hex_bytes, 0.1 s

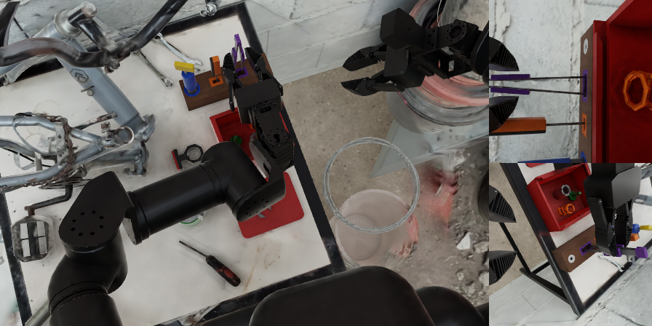R 203 869 381, -64 77 10, 16 0 99, 32. L -10 893 432, -30 30 91, -95 1 -31, 29. Camera 1041, 0 97 23, 100 0 0

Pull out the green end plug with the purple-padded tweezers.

800800800800800800A887FF7F97FE800800800A3D
